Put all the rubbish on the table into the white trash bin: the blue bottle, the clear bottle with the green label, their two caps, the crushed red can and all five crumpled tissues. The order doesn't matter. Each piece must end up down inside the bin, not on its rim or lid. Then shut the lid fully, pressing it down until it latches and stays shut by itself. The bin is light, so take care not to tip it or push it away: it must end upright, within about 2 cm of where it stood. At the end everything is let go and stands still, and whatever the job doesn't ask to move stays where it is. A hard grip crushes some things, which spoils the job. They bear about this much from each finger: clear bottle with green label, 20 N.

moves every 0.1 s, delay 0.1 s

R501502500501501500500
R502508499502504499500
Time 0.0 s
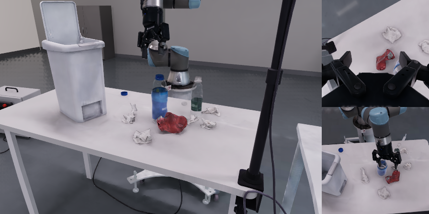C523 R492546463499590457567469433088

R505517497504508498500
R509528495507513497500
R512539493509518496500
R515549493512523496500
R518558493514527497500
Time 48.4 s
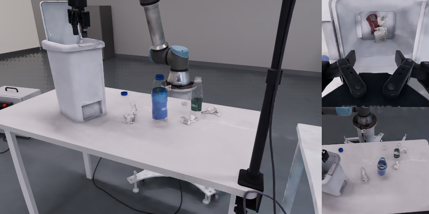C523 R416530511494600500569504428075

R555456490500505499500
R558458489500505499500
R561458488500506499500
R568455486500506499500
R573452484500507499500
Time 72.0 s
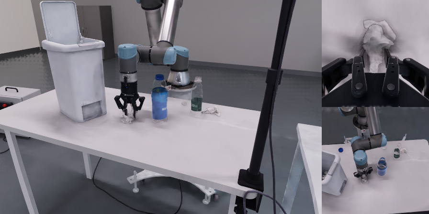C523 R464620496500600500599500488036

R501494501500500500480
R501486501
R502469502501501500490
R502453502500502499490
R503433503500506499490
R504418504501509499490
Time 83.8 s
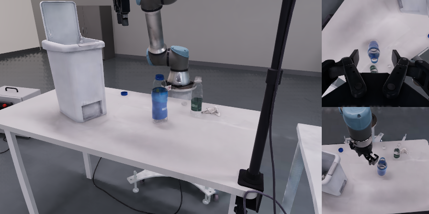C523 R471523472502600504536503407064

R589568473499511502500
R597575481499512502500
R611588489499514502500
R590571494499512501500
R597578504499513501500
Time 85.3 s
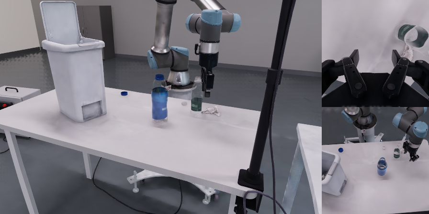C523 R549591485500600501499501400064

R547558568499511500500
R537549562499509500500
R527538552499507500500
R518527538499505500500
R511516525499504500500
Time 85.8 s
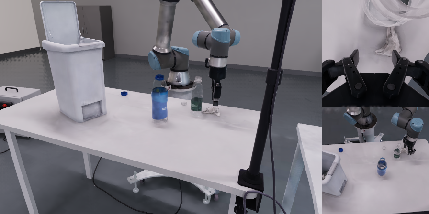C523 R562607503500600501489501401064

R506509514
R503504507
R501501503
hold
hold
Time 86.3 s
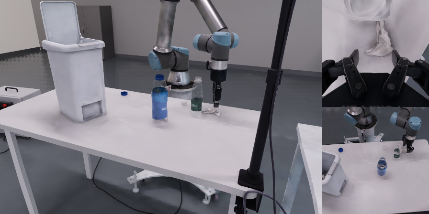C523 R563609507500600500487500401064

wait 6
R497501505
R493502509
R491503512
R489505514
R488507515
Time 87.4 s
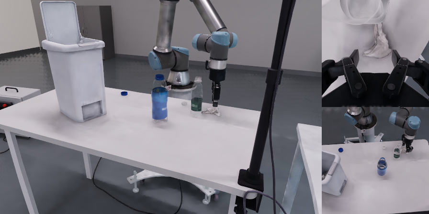C523 R562609509500600500487500401064

R488508515
R490513512
R493517508
R496521505
R498524503
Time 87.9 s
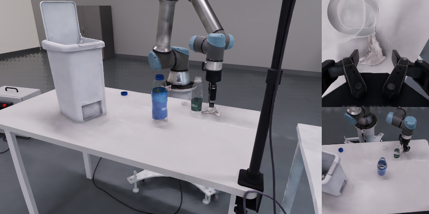C523 R559612512500600500487500401064

R499525502
R499522501
R499519501
R499515500
R499511500500500500460
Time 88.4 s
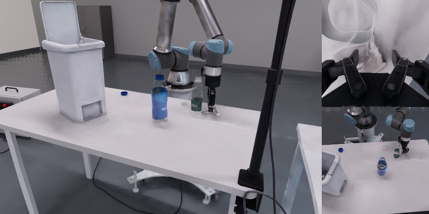C523 R559619512500600500487500401064

R499507500500500500460
R499505500500500500460
R499503501
R500502501500500500460
R500502501501500500468
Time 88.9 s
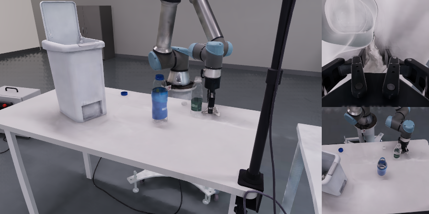C523 R559620512500600500487500401026

R500501500500500500482
R500501500501500500484
R500500500500500500487
R500500500500500500487
R500500500500500500487
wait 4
R500493501
R500486502
R496475513500499500490
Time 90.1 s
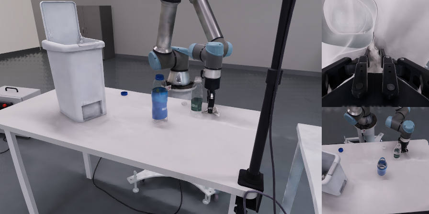C523 R558620513500600500487500401021

R493465523500498500490
R484453534500495500490
R475444543500492500490
R463438543500489500490
R454434541500487500490
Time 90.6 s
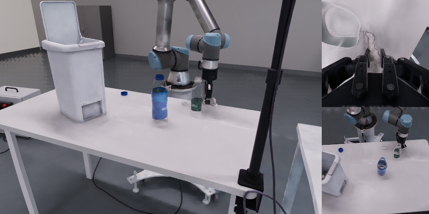C523 R554608521500600500491500400021

R461449530499490500490
R455449524499490500490
R450448519499489500490
R441444515500488500490
R434440511500487500490
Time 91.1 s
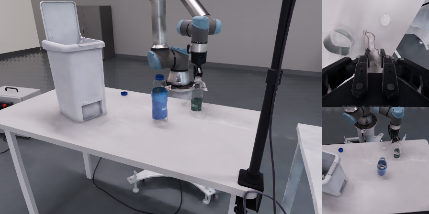C523 R540592529500600500503500400021

R447453508500490500490
R444453504500490500490
R441453502499489500490
R433450499499488500490
R427446496499487500490
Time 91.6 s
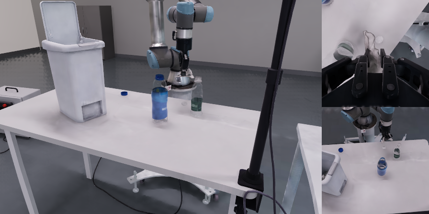C523 R522577531500600500515501401021

R442458497499490500490
R440457495500490500490
R437457493500489500490
R431454491500488500490
R425451490500487500490
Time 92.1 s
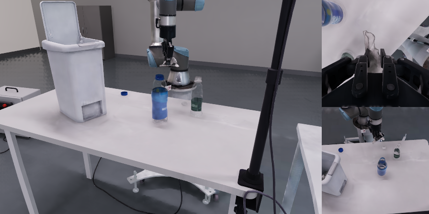C523 R503564529500600500526500404021

R441461492500490500490
R439460492500489500490
R437459492500489500490
R430455491500488500490
R424451490499487500490
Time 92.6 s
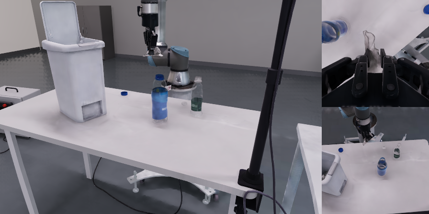C523 R483551526500600500538500407021

R440461492499490500490
R439460492499490500490
R437459492500489500490
R431455490500488500490
R425451490500487500490
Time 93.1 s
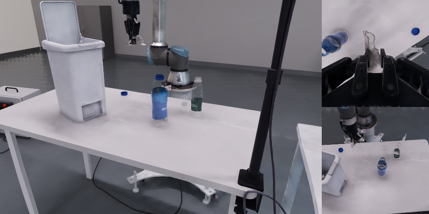C523 R464539523500600500548500412021

R441461492500490500490
R439460492500490500490
R437459492500489500490
R431455491500488500490
R425452490500487500490
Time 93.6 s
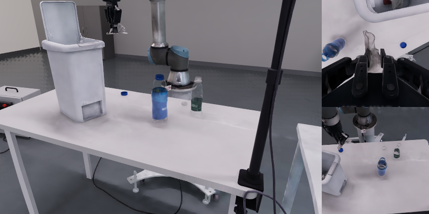C523 R444527519500600500558500419021

R441462492500490500490
R439461492500490500490
R437460492500489500490
R440461493499490501490
R443463493499490501490
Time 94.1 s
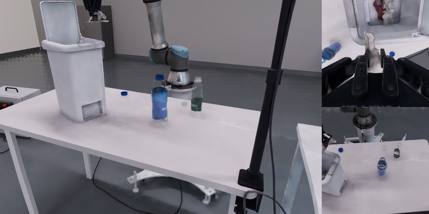C523 R424514516500600500567500426021

R459473496499493501490
R473482498500495500490
R485489499
R493494500
R497496500
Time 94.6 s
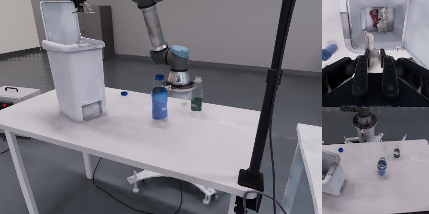C523 R414508515500600500572500430021

R499498500
hold
hold
hold
hold
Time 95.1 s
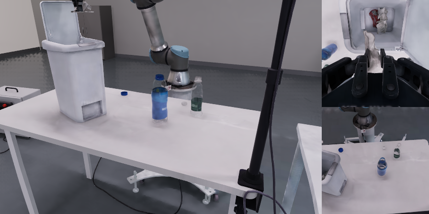C523 R414508515500600500572500431021

hold
R499505499
R494518494
R487537488
R480561482499500501490
R475585479
R473608479499500502490
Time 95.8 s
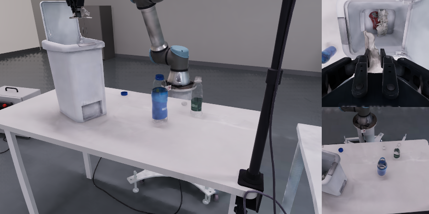C523 R411518512500600500572500430021

R474624484
R481600490
R485606497
R489609504500500502490
R492614510
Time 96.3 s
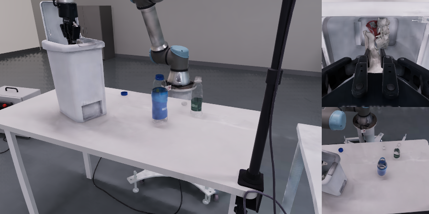C523 R404550507499600499572500430021

R496611515
R500598518
R502575516
R502550512
R501529508
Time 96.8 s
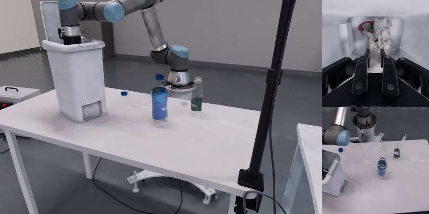C523 R404579512497600499572501430021

R500515504
R500508502
R500504501
R500503501
hold
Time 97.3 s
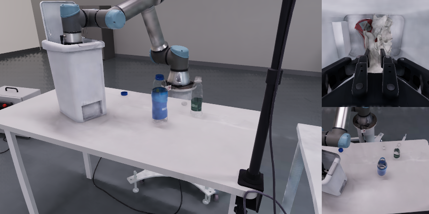C523 R404582513497600499572501430021

hold
hold
hold
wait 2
R500498500500500500528
R500498500500500500528
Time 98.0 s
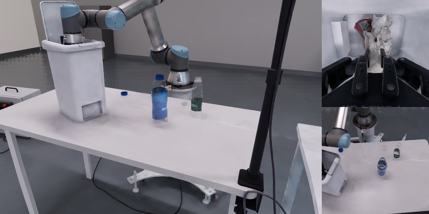C523 R404583513497600499572501430021

R500497500500500500528
R499497499500500500528
R499487496500500500522
R498478493500500500507
R498456489
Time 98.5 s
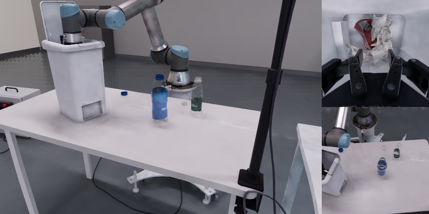C523 R404581512497600499572501430049

R498438486
R500422485
R502412487
R503429491
R508427496500500499500
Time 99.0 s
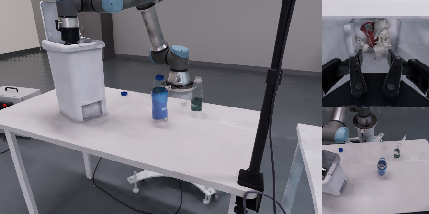C523 R403562508498600500572501430049

R512426501
R524425512500502499506
R535425522499503499506
R547430533499504500506
R540448528499504500506
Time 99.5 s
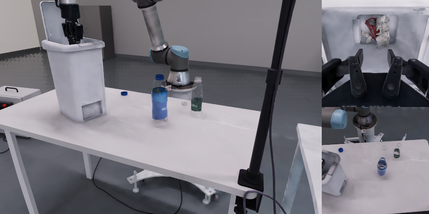C523 R409540511499600500571501429052

R545453533500504500500
R549457537500504500500
R556454542500504500500
R561452546500504500500
R548462536500504500500
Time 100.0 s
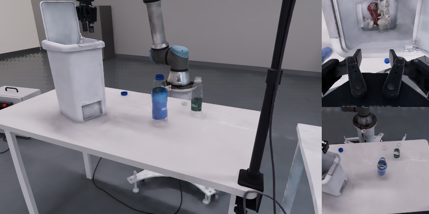C523 R424526522498600500568501426055

R549462537500504500500
R551461539500504500500
R556457543500504500500
R554458541500504500500
R549462538500504500500
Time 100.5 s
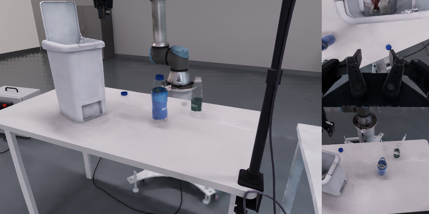C523 R439514534499600500565501424055

R535473527
R523483518
R513490510
R507495505
R504497502
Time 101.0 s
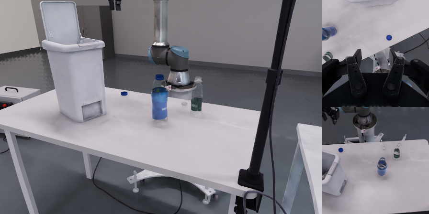C523 R447507541499600500563501422055

R502499501
hold
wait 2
R502504496
R508515485
R518533470499501500500
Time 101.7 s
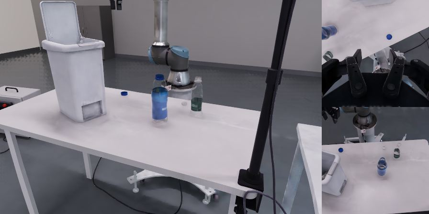C523 R448507541499600500563501422055

R531555454499502499500
R548579441499504499500
R566601433500505499500
R556584447500504500500
R571597449500504500500
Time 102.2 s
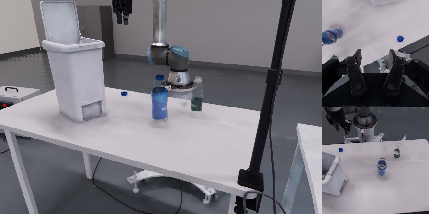C523 R461528525499600499560500420055

R585611455500505500500
R570591467500504500500
R585605474500505500500
R564578485500504500500
R578594493500504499500
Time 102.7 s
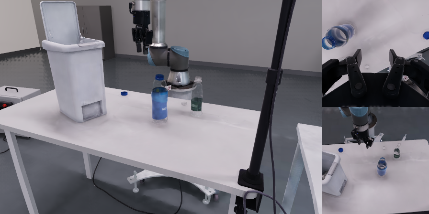C523 R483557514499600499556500417055

R590606506500505499500
R574588508500504499500
R581597521500505499500
R580598534500505500500
R562577530500504500500
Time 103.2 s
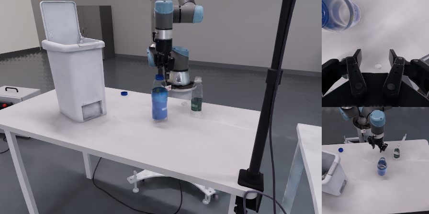C523 R507585516500600499552499415054

R561578540501504500500
R555573546501504500500
R550569550501504500500
R542560548501504500500
R530546540
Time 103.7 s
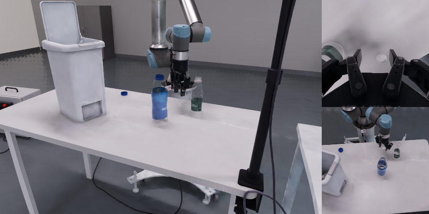C523 R525607529500600500549500413054

R519530527
R510518516
R505509508
R502505504
R501502502
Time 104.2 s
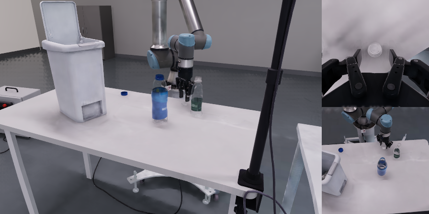C523 R529614536500600500547500412054

hold
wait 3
R500506499
R500512499
R500518499
R500515500
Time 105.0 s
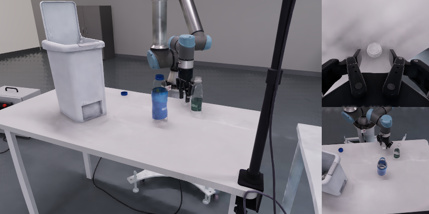C523 R529616536500600500547500412054

R500513500
R500509500
R500507500500500500466
R500505500500500500466
R500503500500500500466
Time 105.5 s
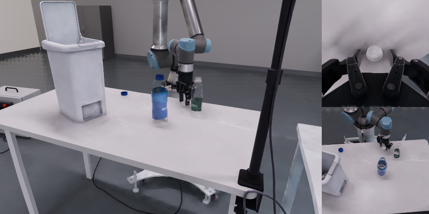C523 R529620536500600500547500412054

hold
R500501500499500500476
R500500500499500500490
R499493500500500500491
R500500500500500500491
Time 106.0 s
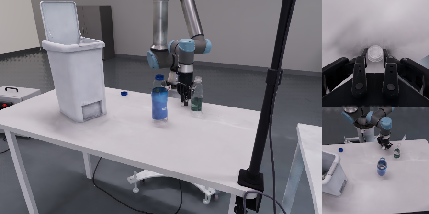C523 R530620536500600500547500412029

hold
hold
hold
hold
hold
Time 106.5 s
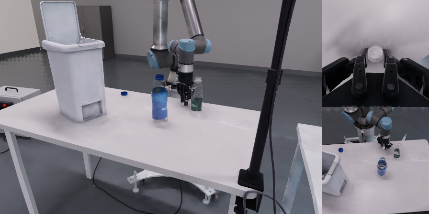C523 R530620536500600500547500412029

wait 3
R499493501
R499487501
R496471501
R494457498
R484441496500498500490
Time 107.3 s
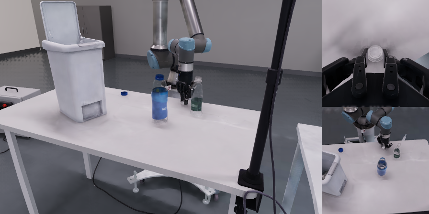C523 R529617536500600500547500412029

R476429494500497500490
R465423492500495500490
R456420491500495500490
R464438493499496500490
R458440492499496500490
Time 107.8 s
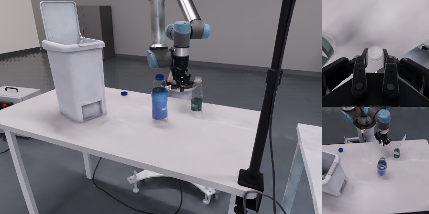C523 R521596534500600500550500414029

R454441491499496500490
R446438489500495500490
R440434488500495500490
R452448491500496500490
R449448490500496500490
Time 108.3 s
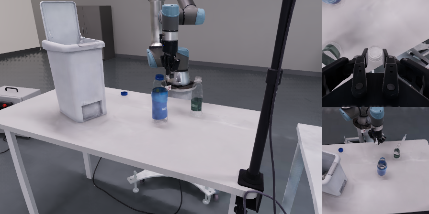C523 R506579530500600500554500416029

R447448490500496500490
R440445488500495500490
R434442487500495500490
R448454490500496500490
R445454490500496500490
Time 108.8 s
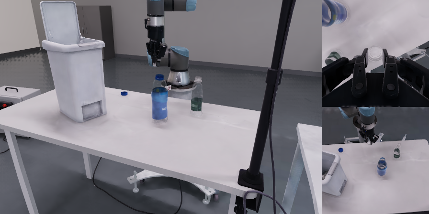C523 R490563526500600500558500419029

R443453489500496500490
R436449487500495500490
R431446486500495500490
R445457490500496500490
R443457490500496500490
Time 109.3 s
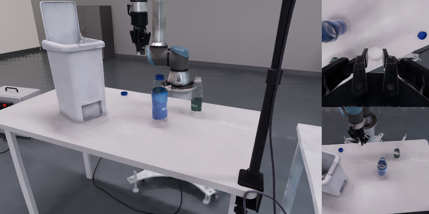C523 R472549522500600500562500421029

R441456489500496501490
R434452487500496501490
R429449486500495501490
R425447486500495500490
R442459490500496500490
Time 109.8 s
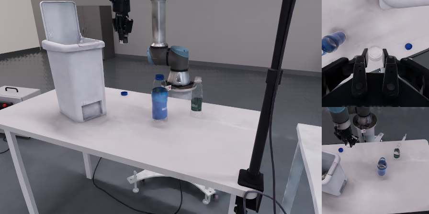C523 R453536517500600500565500424029

R441459490500496500490
R440458489500496500490
R434454487500495500490
R428451486500495500490
R424450486500495500490
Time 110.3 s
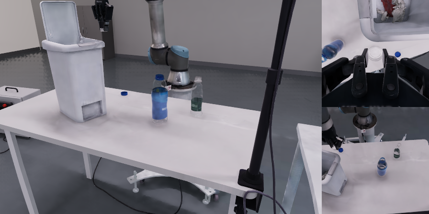C523 R435523513500600500569500427029

R441461490500496500490
R449467492500496500490
R457471494500497500490
R469479496
R479485498
